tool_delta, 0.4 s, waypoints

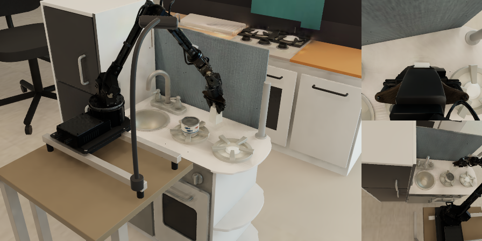R 122 645 1200, 25 94 23, 66 1 -75, 30. Camera 732, 0 50 87, 100 0 0

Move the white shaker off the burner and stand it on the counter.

R496500519499501503470
